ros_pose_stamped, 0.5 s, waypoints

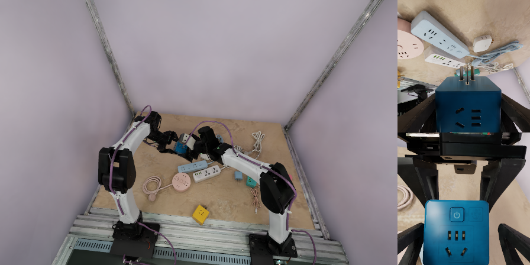R 367 142 187, 29 81 -51, 95 -17 26, 83. L 372 176 173, 6 -69 -72, 96 -17 24, 60. Camera -90 42 871, 64 3 -77, 9 -100 3
right_pose: {position: {x: 0.3666, y: 0.1417, z: 0.1868}, orientation: {x: -0.625, y: -0.604, z: -0.442, w: 0.221}}
right_gripper: {position: 0.0828}
left_pose: {position: {x: 0.3716, y: 0.1759, z: 0.1727}, orientation: {x: 0.736, y: 0.564, z: -0.203, w: 0.315}}
left_gripper: {position: 0.0596}

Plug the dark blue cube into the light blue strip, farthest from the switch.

right_pose: {position: {x: 0.3666, y: 0.1417, z: 0.1848}, orientation: {x: -0.626, y: -0.605, z: -0.439, w: 0.222}}
right_gripper: {position: 0.0186}
left_pose: {position: {x: 0.3736, y: 0.1760, z: 0.1727}, orientation: {x: 0.738, y: 0.561, z: -0.202, w: 0.317}}
left_gripper: {position: 0.0189}
